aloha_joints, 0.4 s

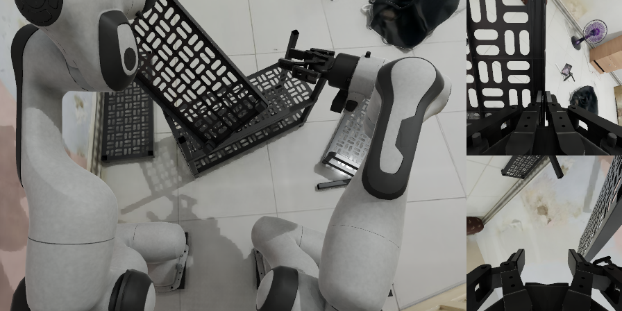R joints -18 -39 -8 -134 72 95 64, 412 -175 618, 45 86 -23, -77 51 38, 55. L joints 3 -35 -8 -108 -17 125 -86, 482 108 744, 75 -24 -61, 31 -69 65, 4. Camera -50 -39 1190, 35 0 -94, 1 -100 1
[0.049, -0.603, -0.143, -1.889, -0.291, 2.182, -1.506, 0.04, -0.317, -0.685, -0.134, -2.345, 1.254, 1.662, 1.114, 0.64]

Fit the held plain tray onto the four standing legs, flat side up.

[0.066, -0.625, -0.152, -1.928, -0.319, 2.217, -1.529, 0.00, -0.233, -0.611, -0.094, -2.224, 1.343, 1.608, 1.261, 0.65]
